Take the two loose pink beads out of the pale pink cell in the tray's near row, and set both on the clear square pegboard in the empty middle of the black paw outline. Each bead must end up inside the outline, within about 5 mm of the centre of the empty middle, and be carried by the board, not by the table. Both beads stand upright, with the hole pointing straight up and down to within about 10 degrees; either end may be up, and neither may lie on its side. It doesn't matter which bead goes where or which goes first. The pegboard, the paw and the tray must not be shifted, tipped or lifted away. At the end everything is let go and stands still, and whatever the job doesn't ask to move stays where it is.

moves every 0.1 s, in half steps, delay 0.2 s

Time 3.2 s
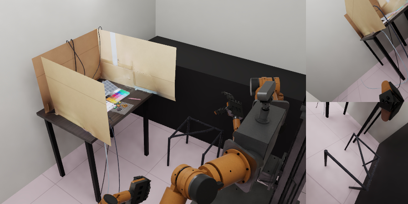C534 R637827701436564543443498418150e715817651 L461825501422536552554497584151e501810425 E500517

R500464500e500466500 L500466500e500466500
R500464500e500466500 L500464500e500466500
R500466500e500466500 L500464500e500466500
R500466500e500464500 L500464500e500466500
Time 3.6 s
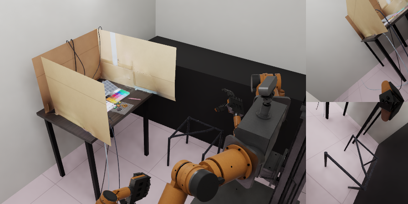C534 R637819701436564543443498418150e715809651 L461817501422536552554497584151e501802425 E500517

R500464500e500464500 L500466500e500464500
R500464500e500464500 L500466500e500466500
R500466500e500466500 L500464500e500466500
R500466500e500466500 L500464500e500466500
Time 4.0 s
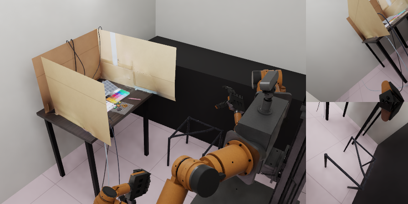C534 R637812701436564543443498418150e715802651 L461810501422536552554497584151e501795425 E500517

R500464500e500464500 L500466500e500466500
R500464500e500464500 L500466500e500464500
R500466500e500464500 L500464500e500464500
R500466500e500466500 L500464500e500466500
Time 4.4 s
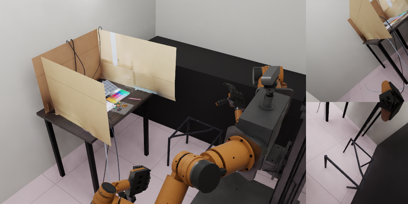C534 R637806701436564543443498418150e715796651 L461804501422536552554497584151e501789425 E500517

R500464500e500466500 L500466500e500466500
R500464500e500464500 L500466500e500466500
R500464500e500464500 L500464500e500464500
R500466500e500464500 L500464500e500464500
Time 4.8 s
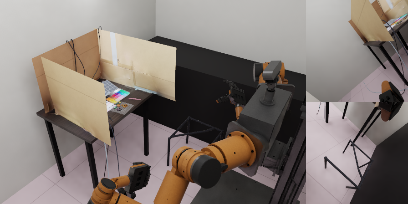C534 R637798701436564543443498418150e715789651 L461796501422536552554497584151e501781425 E500517

R500476500e500476500 L500476500e500476500
R500490500e501490502 L500490500e500490500
Re500496500 Le500498500
Re500496500 Le502498499
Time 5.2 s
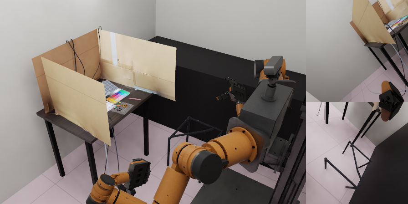C534 R637792701436564543443498418150e715783651 L461790501422536552554497584151e501775425 E500517

Re500496500 Le502498499
Re500496500 Le501498502
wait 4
R495500493496498498500 L504498512503498500500
R490500485493496497500 L506496523504496502500
R488500484493496497500 L507496524505496504500e509498479
R488502484492494496500 L507496527505496504500e508492467
R488500484492494496500 L509502523502496503500
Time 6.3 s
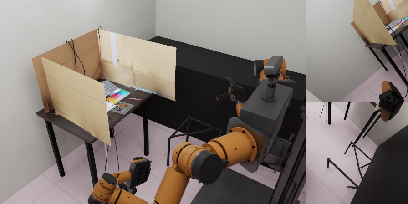C534 R636793699437567539445497417150e716783651 L462789505421533551552496585151e503777426 E500517

R490500485495496496500 L507498524504496502500
R490502485493496497500e502498486 L507496524506496501500
R488502484492496496500e504498488 L507496524505498504500e507500493
R488500484495496496500 L509498526503498505500e506498491
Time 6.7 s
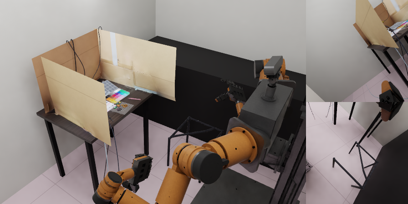C534 R633793696437571533448494415150e716783650 L463789510418530549549494587151e505777423 E500517

R487500485495494496500 L510500525502496503500
R487502485492494496500 L507496524
R488500484493494497500 L506496525502498503500
R490500485495494496500 L507496527503496505500
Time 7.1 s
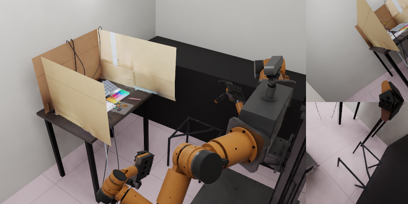C534 R630794692439574527451491413150e716783648 L465789516416527547547493588151e507778423 E500517

R490502485494496495500 L509496526505496504500
R493500490e491502511 L504496517
R491500491497496500500e492502516 L504498517501500502500
R485500486496494498500 L506498523501498504500
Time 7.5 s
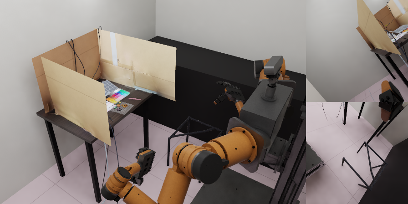C534 R628794689440577521454489412150e716783647 L466788521414523546545492589151e509780426 E500517

R487500485494494495500 L507496524501498504500
R487500485494494495500 L507496527502500503500
R487502485495494496500 L507496527503498505500
R487502485493494497500e489502513 L509496526502498506500
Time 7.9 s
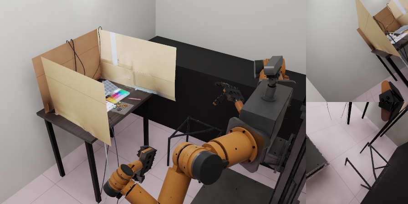C534 R625794686442580516457487410150e714783648 L467787526413520545545492589151e510781428 E500517

R487500485495494496500e486504515 L509496526501498504500
R490498490 L504496519
R490500490496496498500 L504496519502500503500
R486502488495494496500 L507496524502500506500
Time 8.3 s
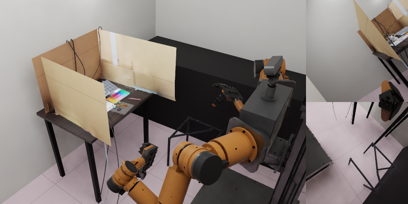C534 R623795683444582510461485409150e713783650 L469787531412517544543493590151e512782431 E500517

R485500486495494496500 L509496526499500506500
R487496485497494495500e487478509 L509494526501500504500e526490533
R485500486495494496500e485486513 L507494527502500506500e528498532
R485496486497494495500 L509492526501498504500
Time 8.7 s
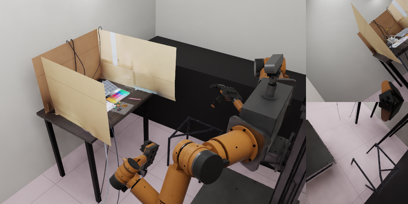C534 R620796680446584505464483408150e712781649 L470786536411513544544494590151e514781435 E500517

R485500486497494495500 L507494527
R490498490497496495500 L508494519500500503500
R487500489496496498500 L507496520500502507500
R484500487498494497500e485488513 L507496524500500507500
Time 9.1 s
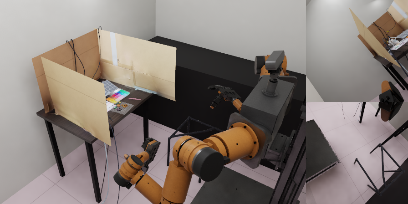C534 R617796677449586500468481407150e710777651 L471786542411509544544495590151e519779440 E500517

R486498488498494497500e481496518 L509494526499500506500
R484500487497494495500 L507496527499502506500
R484498487497494495500e486498505 L509494526499502506500e496494512
R484500487496494498500e486502508 L507496527500500507500e495498511
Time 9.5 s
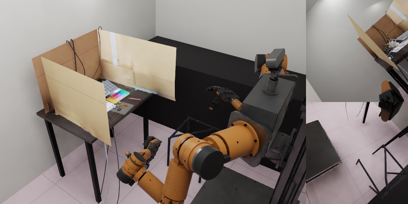C534 R614796675451587496471479407150e707776653 L473785547411505544544497590151e522778442 E500517

R484500487497494495500 L507496527500502507500
R487498489498494497500 L507496520
R486500490498494497500 L507496520499502506500
R483502490498494497500 L509496526499502508500
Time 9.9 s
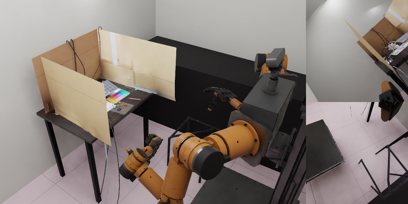C534 R610797672455589491475478406150e704776653 L474784553411501545545500589151e521777445 E500517

R482500488498496497500 L507494527500502507500
R482500488497494495500e473504514 L507494527500504507500
R482500488498494497500e472502520 L509496526497504507500
R482498488498494497500 L509496526499504508500
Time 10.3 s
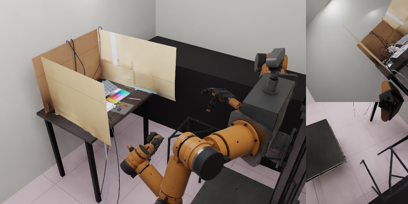C534 R607797669458590488478477405150e702776653 L476784558412496547547503588151e520776447 E500517

R482500488497494495500 L507496527499504508500
R487500492 L505498521
R484500492499496498500 L505494521499502506500
R480500489498494497500e476500515 L507494524500504510500
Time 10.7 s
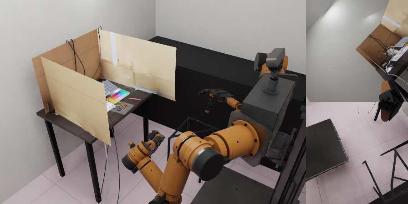C534 R603797667462591484481476405150e697776656 L477783563413492549549507587151e519776451 E500517

R480500489498494497500e473500517 L509496526500506510500
R479500491499494496500 L507498527499504508500
R481500491499494496500 L507496527499504508500
R480500489498494497500 L509494526499506508500e483490510
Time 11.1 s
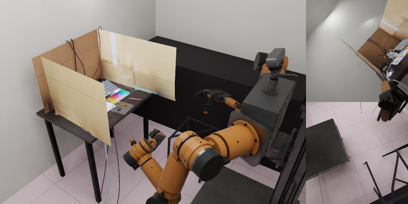C534 R599798665465592481485475404150e693776657 L478783569416487552551511585151e518775454 E500517

R484500492498496497500 L504496519499504506500e482492506
R484500492498496497500e476498515 L504496519499504508500
R481500491498494497500e471498518 L507496524497504510500
R477498492500494497500 L507496527499506508500
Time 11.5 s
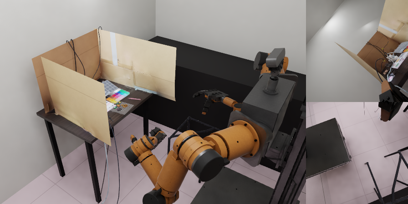C534 R595799663469592479488474404150e690776657 L480782574418482555553515584151e516774457 E500517

R477500492499494496500 L507494527500506510500
R479500491498494497500 L509496526498506511500
R483500493499496498500 L506496523499506508500e483490510
R483500493500496497500e474496511 L505496521499504508500e483490510
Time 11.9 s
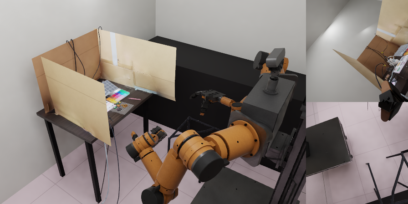C534 R591799660473593476491473404150e684776659 L481781579422477558555520581151e515773460 E500517

R480500492499494496500e470494514 L507496524498506511500
R475498493499494496500 L507496527498508511500
R475500493498496497500 L507496527498508511500
R477500492498496497500 L509494526498506511500
